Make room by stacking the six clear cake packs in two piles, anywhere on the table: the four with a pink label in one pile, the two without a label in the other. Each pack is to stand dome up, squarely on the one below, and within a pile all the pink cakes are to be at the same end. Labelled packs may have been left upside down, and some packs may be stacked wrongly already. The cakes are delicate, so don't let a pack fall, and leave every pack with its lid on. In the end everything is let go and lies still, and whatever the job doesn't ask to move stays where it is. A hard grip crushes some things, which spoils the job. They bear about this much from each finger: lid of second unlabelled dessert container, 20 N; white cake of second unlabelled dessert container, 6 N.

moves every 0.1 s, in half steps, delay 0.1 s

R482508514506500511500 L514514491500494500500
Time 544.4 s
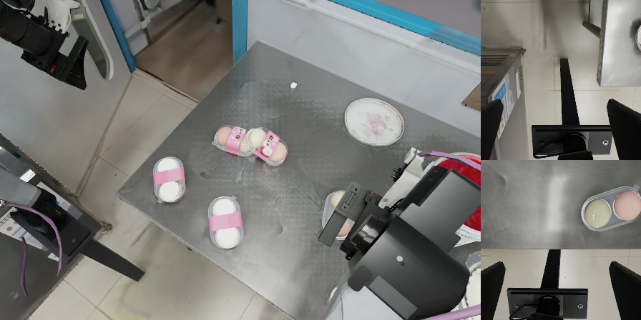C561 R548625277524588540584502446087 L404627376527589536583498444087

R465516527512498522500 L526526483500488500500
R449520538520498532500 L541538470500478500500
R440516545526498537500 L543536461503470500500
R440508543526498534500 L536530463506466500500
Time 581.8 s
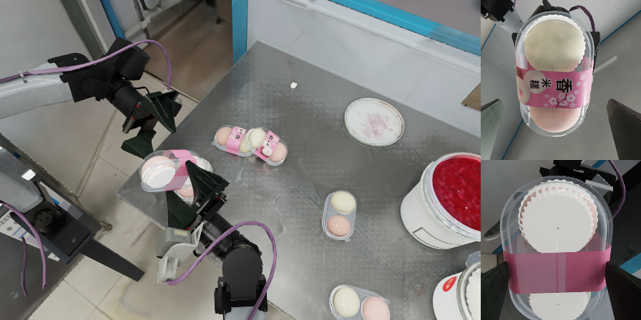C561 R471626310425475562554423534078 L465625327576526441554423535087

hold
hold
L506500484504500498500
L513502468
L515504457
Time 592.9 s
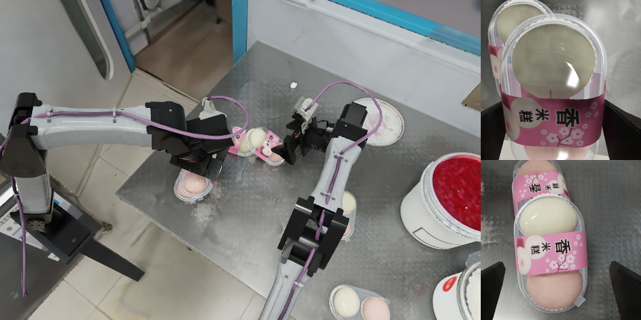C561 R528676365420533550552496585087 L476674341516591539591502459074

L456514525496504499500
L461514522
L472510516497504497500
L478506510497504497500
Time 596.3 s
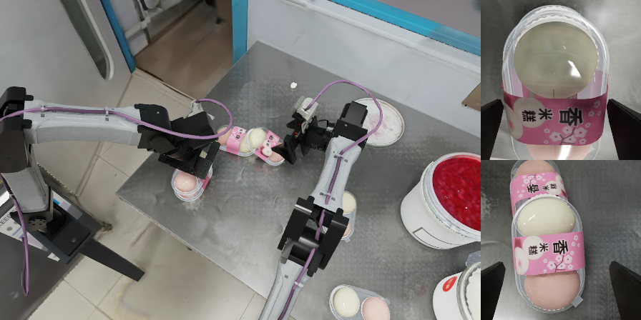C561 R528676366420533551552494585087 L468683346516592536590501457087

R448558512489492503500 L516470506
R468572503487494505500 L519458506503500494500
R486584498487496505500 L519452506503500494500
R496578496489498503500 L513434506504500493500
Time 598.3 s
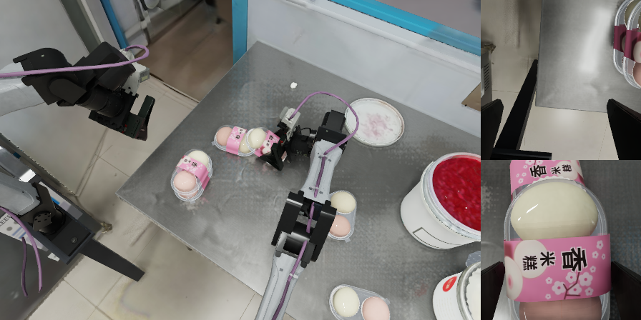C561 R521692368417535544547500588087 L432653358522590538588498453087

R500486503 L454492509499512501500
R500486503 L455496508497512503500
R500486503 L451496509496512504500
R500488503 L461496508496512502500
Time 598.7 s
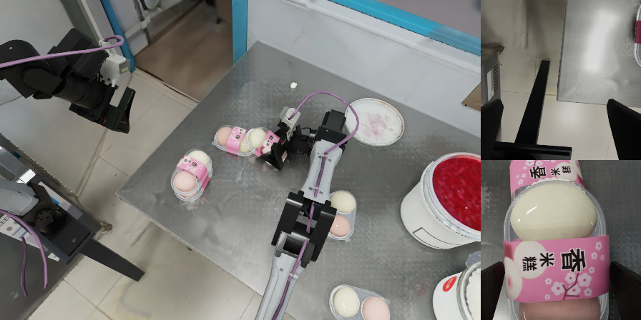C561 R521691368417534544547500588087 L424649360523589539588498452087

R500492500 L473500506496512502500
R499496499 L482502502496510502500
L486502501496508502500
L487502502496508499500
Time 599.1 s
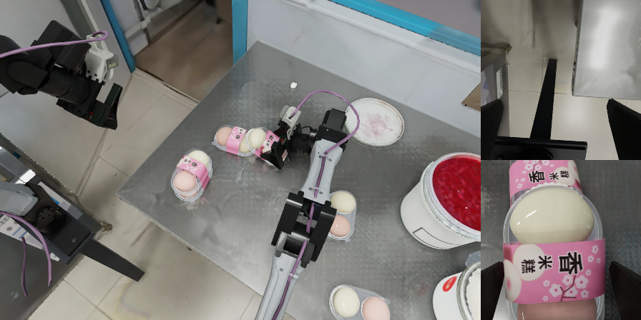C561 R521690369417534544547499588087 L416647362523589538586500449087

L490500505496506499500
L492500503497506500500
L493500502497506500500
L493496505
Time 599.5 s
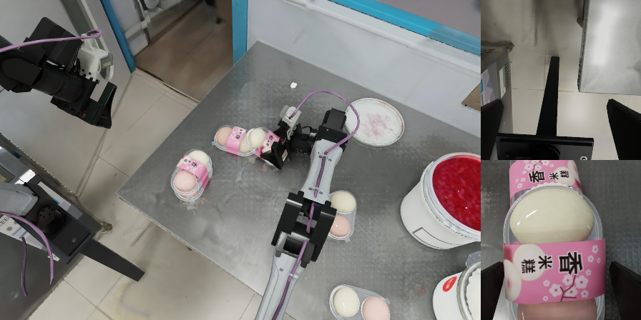C561 R521690368417534544547499588087 L413647362523590537586499448087

L497498503
R501494501 L504498504
R501492501 L509498502
R501492501 L509498502
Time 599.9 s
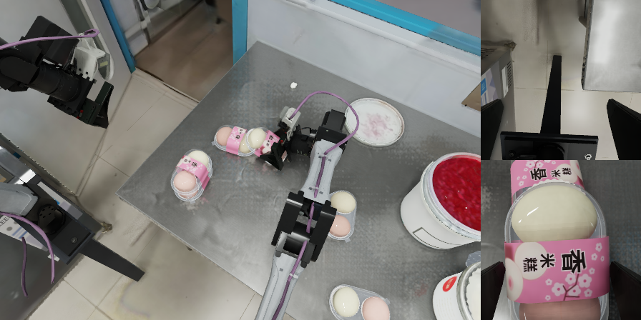C561 R521691368417534544547500588087 L412647362523590537585500447087

R500492503 L509498502
R500492503 L507498504
R501492501 L507498504
R501492501 L507498504
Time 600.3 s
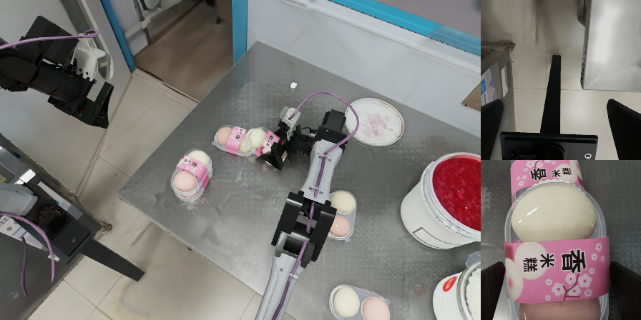C561 R521691368417534544547500588087 L412647362524590536585499447087

R501492501 L506498505
R500494503 L504500504
R500494503
R501494501
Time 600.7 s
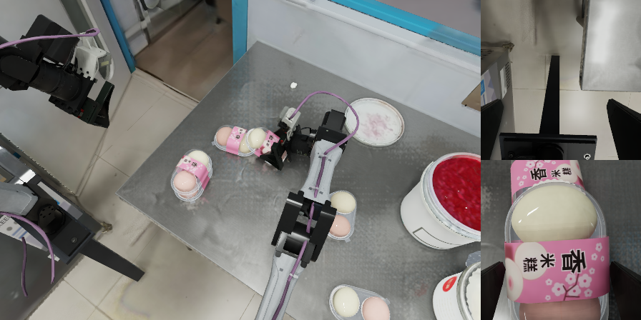C561 R521691368417534544547500588087 L412647363524590536584499447087

R501494501
R501496501
hold
hold
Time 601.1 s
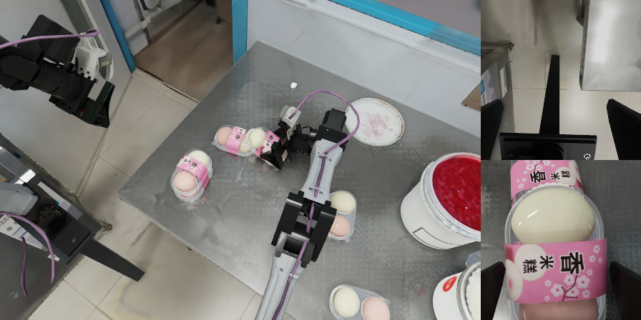C561 R521690368417534544547499588087 L412647363524590536584499447087

hold
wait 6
R500504500500500500495
R499504499500500500495
R499504499500500500490
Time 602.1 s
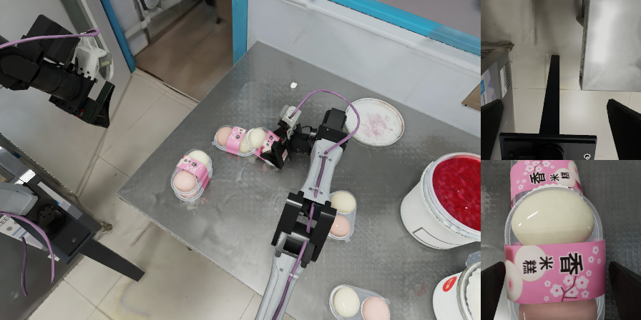C561 R521690368417534544547499588085 L412647363524590536584499447087

R499504499497500500490
R500504497497500500490
R500502500499500501490
R501502501500500500490
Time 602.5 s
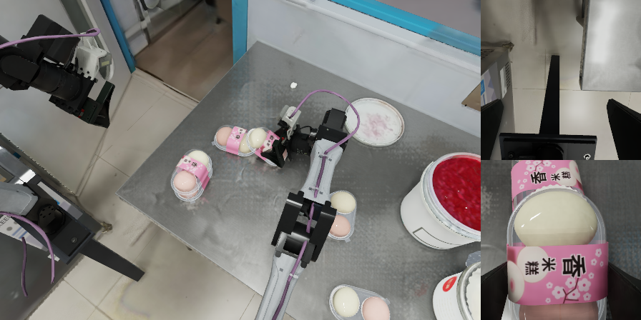C561 R521690368417534544547500588075 L412647363524590536584499447087

R499502501500500500490
R500502503500500500495
R501502501500500500495
R502498504500502500495
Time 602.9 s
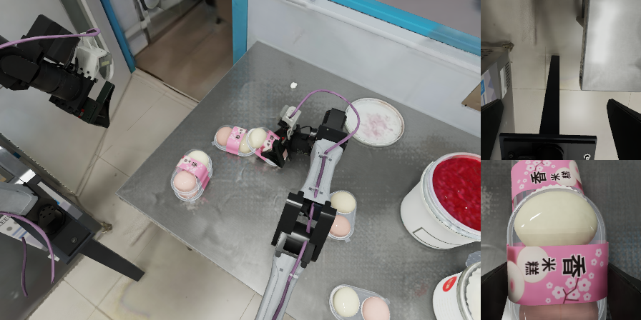C561 R521690368417534544547499588075 L412647363524590536584499447087

R499498504500502500505
R499488501
R497478497494504503500
R493460493493510502500
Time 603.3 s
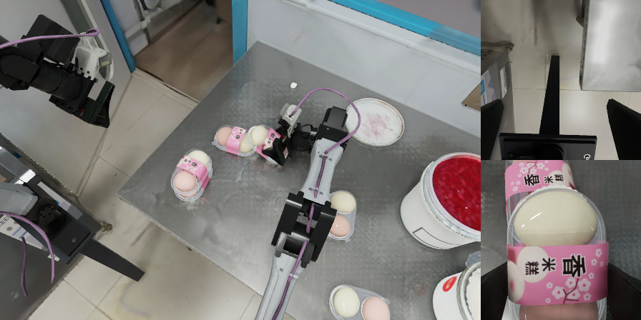C561 R522689369418534545548497588075 L412647363524590536584499447087

R490442491492516500500
R475432474484530499500
R461430465480540501500
R448446450469548504500
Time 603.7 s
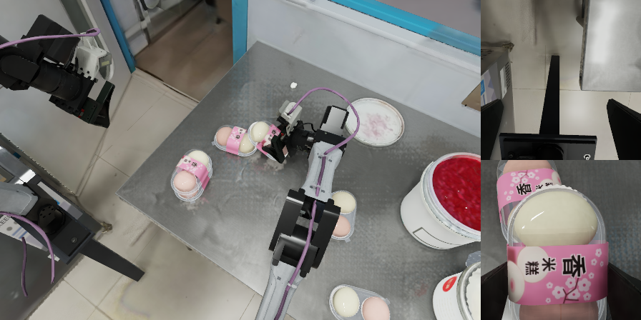C561 R521683370424535554555492583075 L412647363524590536584499447087

R446468446462554506500
R454488447462558506500
R462496449465560503500
R469494453469562502500
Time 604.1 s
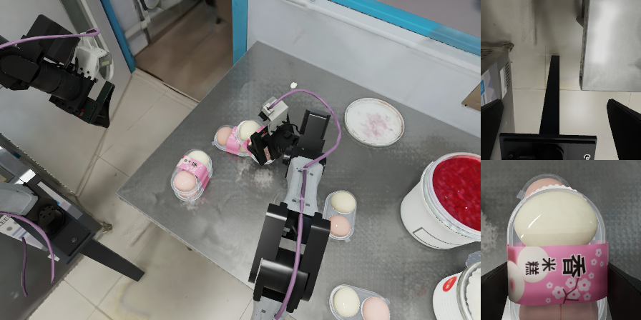C561 R511675362437541566572500569075 L412647363524590536584499447087

R472490456472564499500
R472486459476564497500
R477486460478564494500
R480488460481566494500
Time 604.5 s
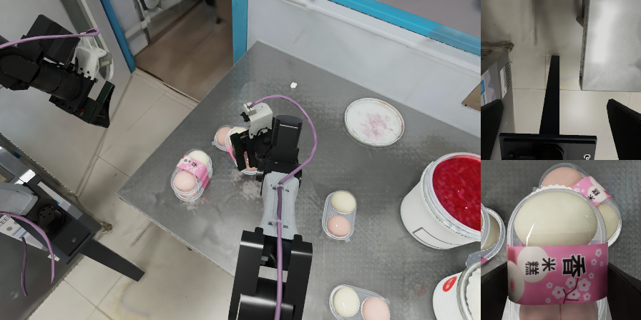C561 R502673354456552573587507548075 L412647363524590536584499447087

R484490458481566494500
R486492455481568494500
R489492455483568492500
R489490455484568491500
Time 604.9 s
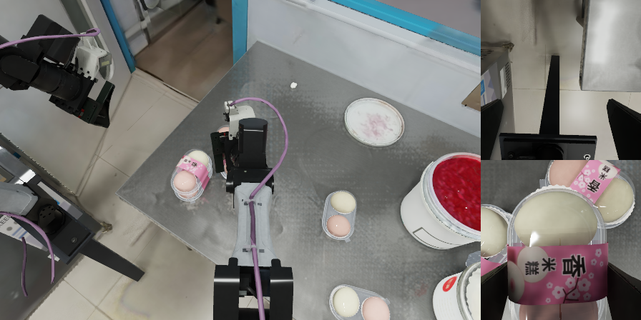C561 R494669348476560576597508524075 L412647363524590536584499447087

R492488455485570489500
R492484458488570489500
R494472468494570489500
R507458490505556491500
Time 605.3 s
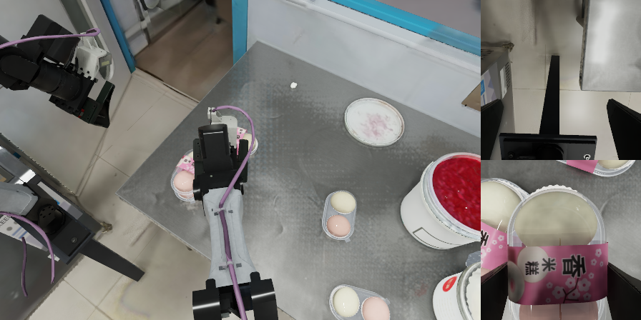C561 R486671338499573568600503498075 L412647363524590536584499447087

R510454498511552491500
R508462491507548490500
R502468489504544490500
R501472499507536493500
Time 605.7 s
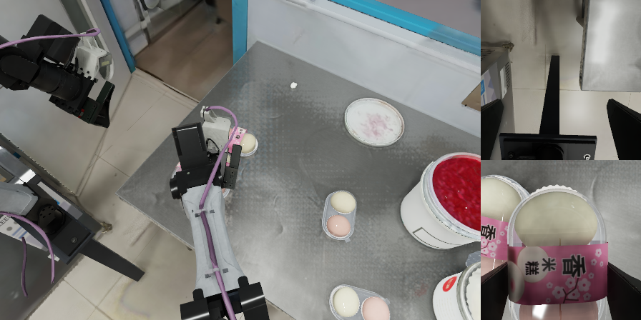C561 R483667334515575565598499478075 L412647363524590536584499447087

R506482503507534493500
R508494500502532491500
R504500498501528490500
R503502500501526490500
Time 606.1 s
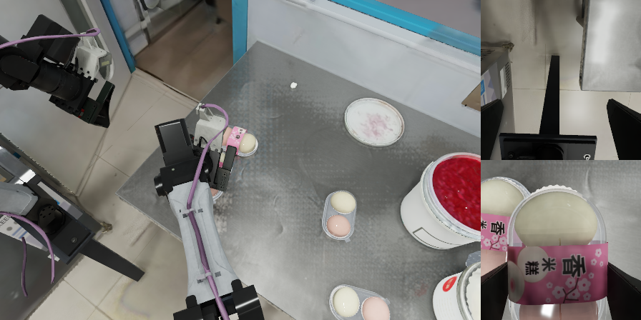C561 R481663333523575562594498467075 L412647363524590536584499447087

R503500500501526490500
R506498503502524491500
R509500508505518491500
R512502511505514491500
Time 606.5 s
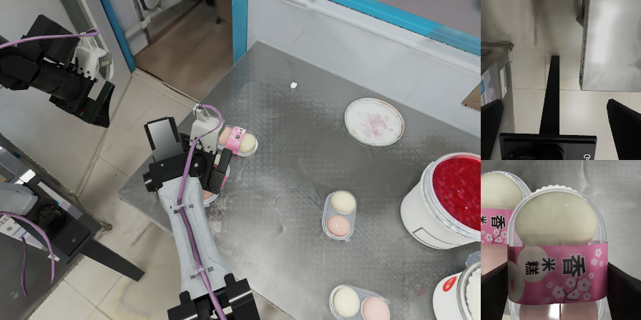C561 R479663331528576558592497460074 L412647363524590536584499447087

R513504509504512490500
R513504509504510490500
R512506508504508490500
R510506507502506491500
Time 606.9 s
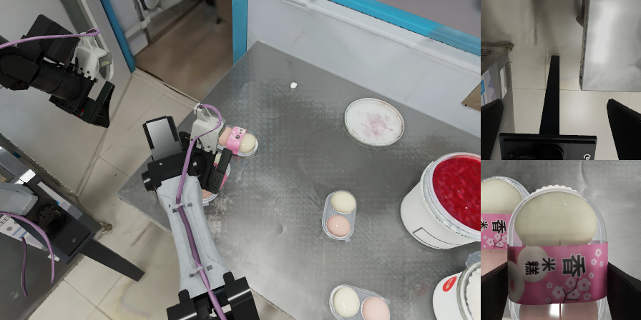C561 R480663332530575558590497457074 L412647363524590536584499447087

R509502505503504494500
R504500504
hold
hold
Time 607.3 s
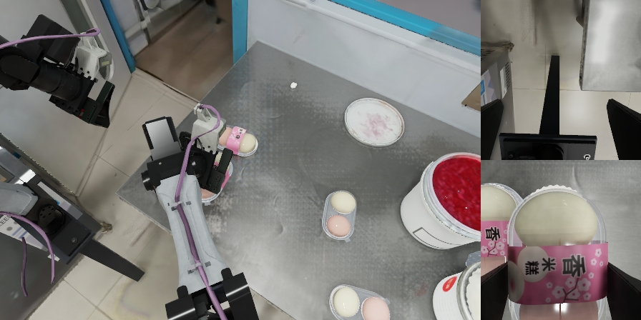C561 R481663332534574558589495455074 L413647363524590536584499447087

hold
hold
R481502515
R465502530501498499500
R446500545
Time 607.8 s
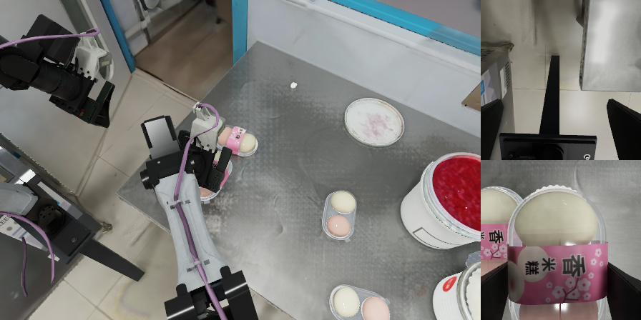C561 R479663334534573559589495455074 L413647363524590536584499447087

R443500545501498499500
R451496542
R463504534
R473508527501500499500
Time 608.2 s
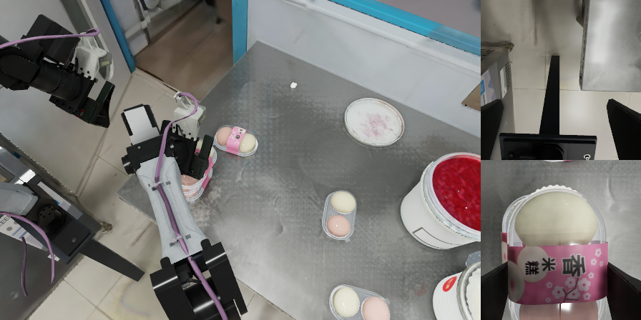C561 R470664342533572560590495457074 L413647363524590536584499447087

R480514519
R485514513
R492514509
R497512503
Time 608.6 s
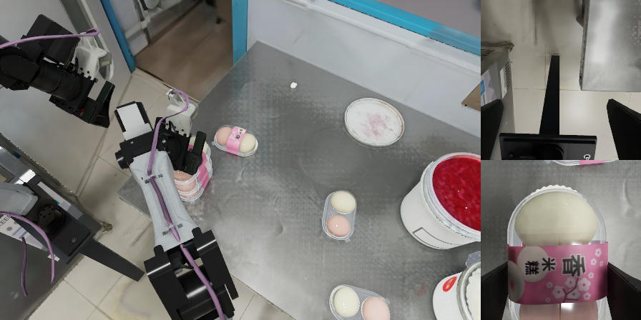C561 R466666345533572561590494457074 L413647363524590536584499447087

R500514503503500500500
R500518500
R505528491
R508530485493500496500
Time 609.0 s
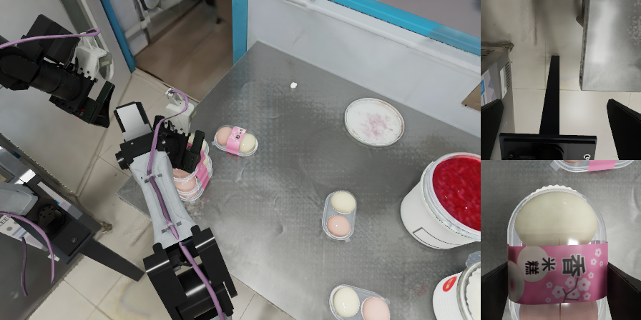C561 R465667348532570563590497457074 L413647363524590536584499447087

R506522487496500496500
R507518490
R506518487494500497500
R508514488494500497500
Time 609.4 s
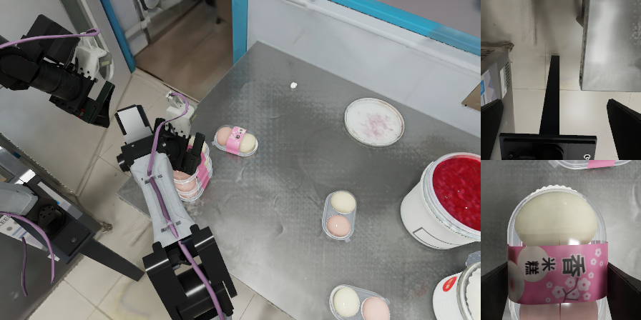C561 R465669347533570563590497457074 L413647363524590536584499447087

R508514488494500497500
R508514488
R507512490
R504506493
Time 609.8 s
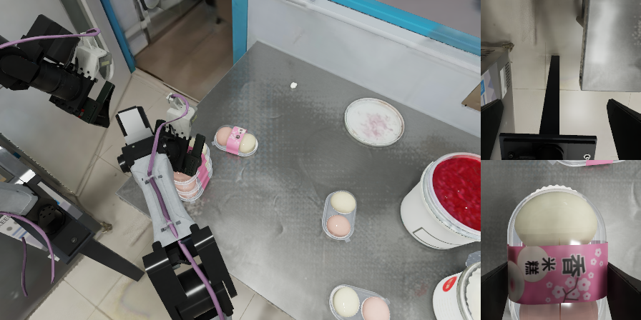C561 R465670347533571562590495457074 L413647363524590536584499447087

R504500496
R503500497
hold
hold
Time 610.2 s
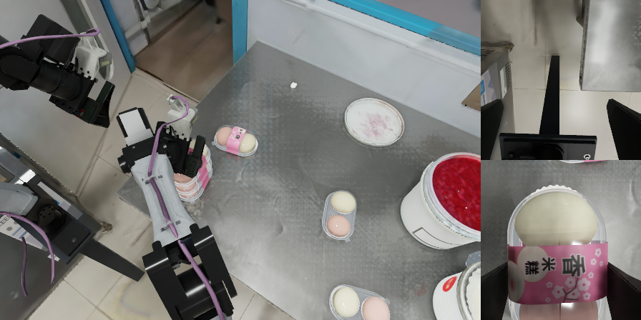C561 R465671346534572561590494457074 L413647363524590536584499447087

hold
R501498499500500500514
R500498500500500500514
R500496500500500500509
hold
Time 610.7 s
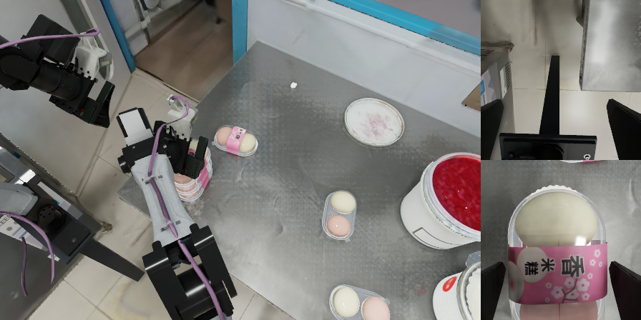C561 R465671346534572561590494457087 L413647363524590536584499447087

R500496500
R499496501
R499490504
R497486506
R496476510
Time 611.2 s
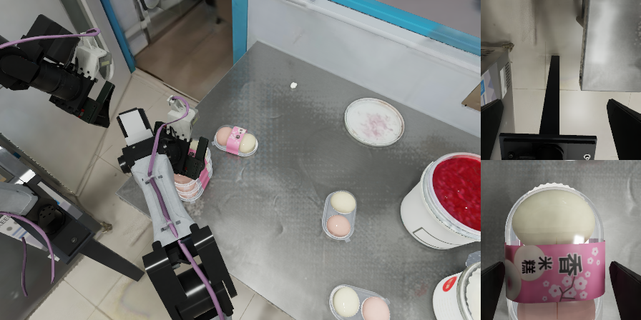C561 R466671345534572560590493457087 L413647363524590536584499447087

R494468513
R494460513
R495458512
R498442511
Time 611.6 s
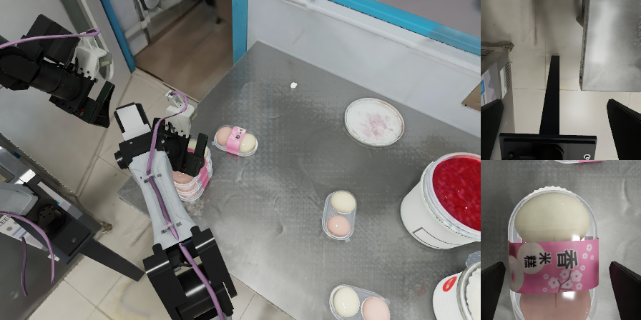C561 R466666345534572560590493457087 L413647363524590536584499447087

R502432510503498503500
R529446504500498506500
R554466497497496506500
R572478489492494506500
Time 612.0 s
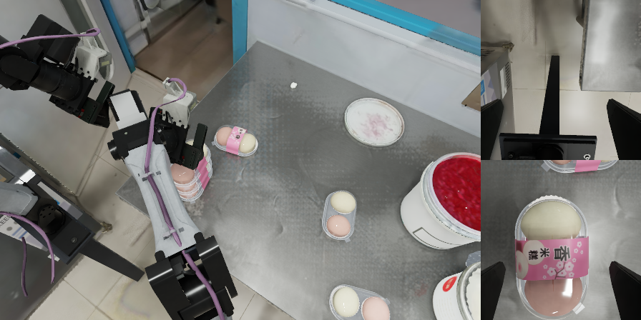C561 R468658345534572560590494457087 L413647363524590536584499447087

R578478482493492507500
R574482478495490509500
R574494475493488507500
R552498482493488507500
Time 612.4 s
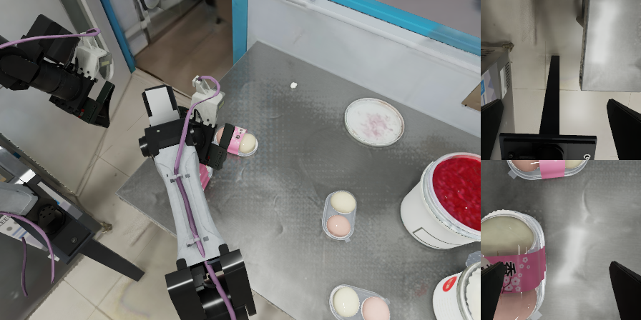C561 R482655342533575558590494456087 L413647363524590536584499447087

R550504483492488506500
R554508482493488507500
R570510477492488509500
R552502482493488507500
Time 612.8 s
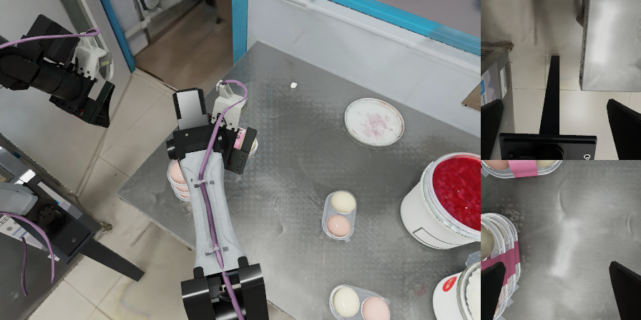C561 R493657339531578555590494457087 L413647363524590536584499447087

R550500483496488507500
R553506483495486509500
R567512477492486509500
R552506485496488507500
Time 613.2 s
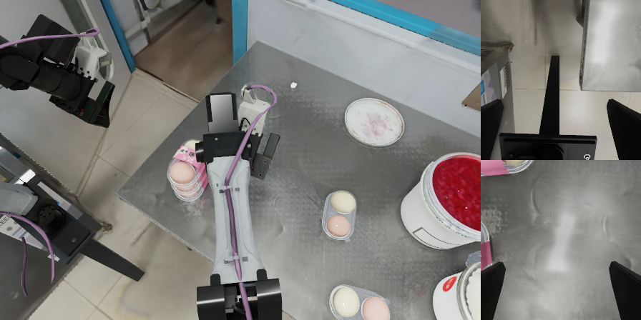C561 R505658336529581552591494458087 L413647363524590536584499447087

R546508485496486507500
R549510485496486507500
R566514481495486509500
R549510485498488509500
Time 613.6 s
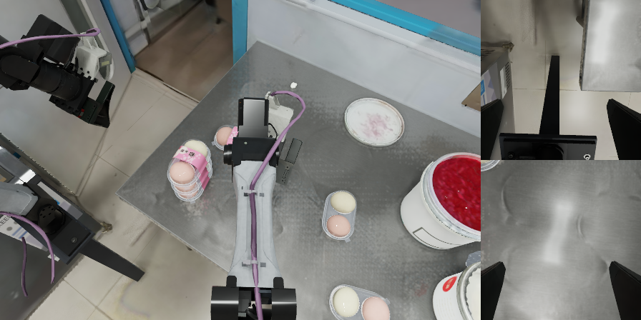C561 R516660333527583549591495459087 L413647363524590536584499447087

R546510485498486509500
R549510485498484509500
R564514483498486509500
R548510489499488507500
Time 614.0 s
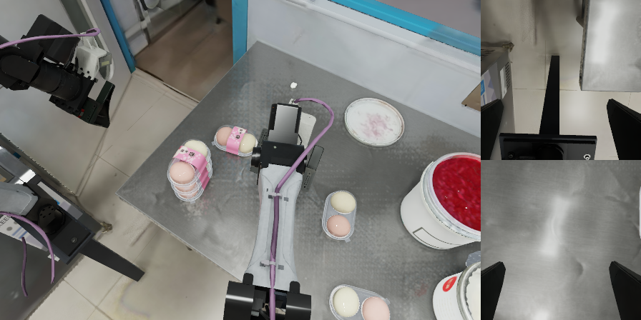C561 R527663330524586546592495460087 L413647363524590536584499447087

R545516489498486509500
R548524489496484507500
R564532486495486509500
R548532492495486509500
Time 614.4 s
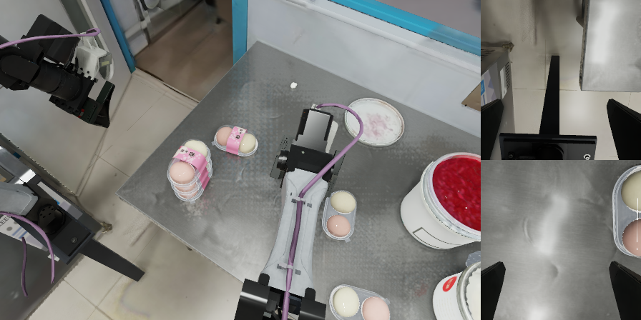C561 R538664326523586545592496461087 L413647363524590536584499447087

R546542493492486509500
R551546495491484510500
R566548493492486512500
R552534499496488510500
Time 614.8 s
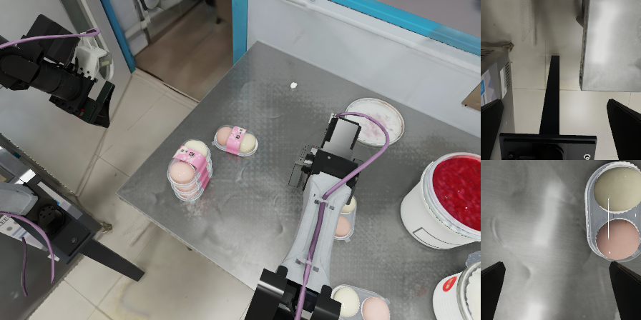C561 R548669322520589541593496463087 L413647363524590536584499447087

R545528503499486507500
R543524506499486507500
R546526506499486507500
R543528504499488507500
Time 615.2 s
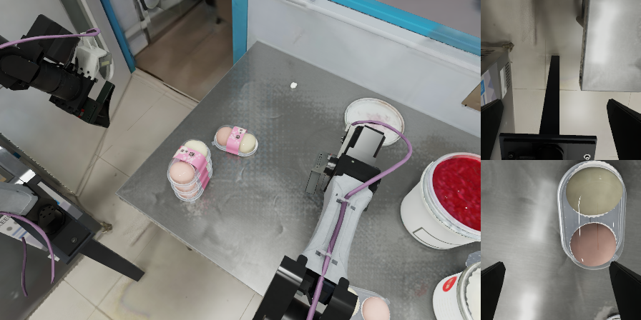C561 R558673320518591538593496464087 L413647363524590536584499447087

R530524506500488508500
R522520509502490507500
R519518512502490507500
R516518512502492507500
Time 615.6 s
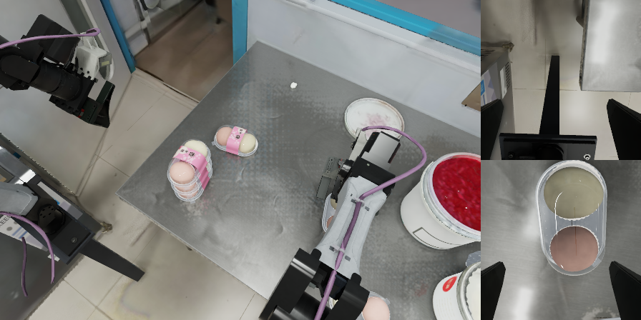C561 R563676318517592536594496466087 L413647363524590536584499447087

R516516512502492507500
R516516509502492507500
R516516509502492507500
R515518511503492508500
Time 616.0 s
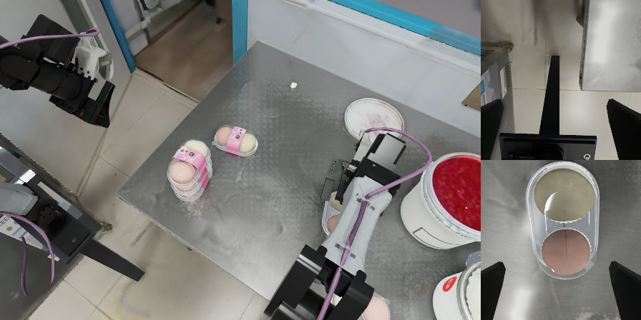C561 R566677317516592535594496467087 L413647363524590536584499447087

R509516511505494507500
R505512513505494507500
R501510514505494507500
R501510514505494507500
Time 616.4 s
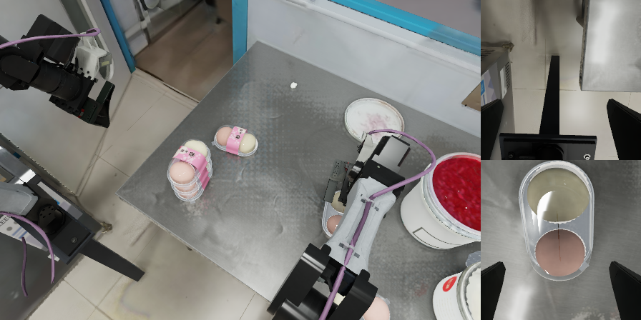C561 R567678317515592535594497467087 L413647363524590536584499447087

R501510514505494507500
R501510514503494506500
R502508513503496506500
R500504508
R500500506
